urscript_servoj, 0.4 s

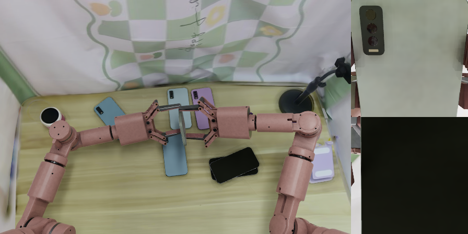R joints -65 114 129 -89 44 104 44, 444 -22 162, 14 92 -38, -70 -18 -69, 79. L joints -113 -112 81 -67 -81 64 -42, 468 -20 133, 20 -98 5, 71 18 68, 72. Camera 144 -2 1015, 35 0 -94, 0 -100 0
servoj([-1.1427, 1.9930, 2.2516, -1.5538, 0.7687, 1.8067, 0.7719]) # right
rq_move(7) # right
servoj([-1.9737, -1.9474, 1.4224, -1.1747, -1.4070, 1.1250, -0.7338]) # left
rq_move(30) # left

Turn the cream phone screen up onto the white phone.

servoj([-1.1442, 1.9935, 2.2496, -1.5531, 0.7673, 1.8054, 0.7720]) # right
rq_move(84) # right
servoj([-1.9734, -1.9457, 1.4266, -1.1821, -1.4002, 1.1253, -0.7448]) # left
rq_move(81) # left
